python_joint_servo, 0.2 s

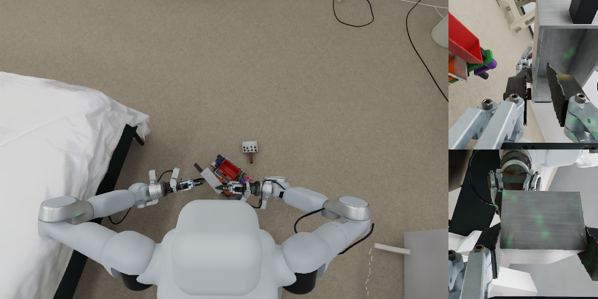R joints -20 42 -65 83 -79 2 63, 296 23 322, 2 99 15, -40 -14 90, 56. L joints 9 -27 79 -92 -109 -5 55, 324 75 312, 23 -97 -4, -41 -14 90, 21. Camera 43 -14 1495, 34 0 -94, 1 -100 0
right.servo_j([-0.356, 0.733, -1.131, 1.444, -1.372, 0.039, 1.093])
right.gripper.move(0.056)
left.servo_j([0.157, -0.471, 1.375, -1.610, -1.897, -0.094, 0.960])
left.gripper.move(0.021)

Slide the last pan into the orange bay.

right.gripper.move(0.043)
left.servo_j([0.159, -0.491, 1.376, -1.619, -1.900, -0.099, 0.939])
left.gripper.move(0.020)
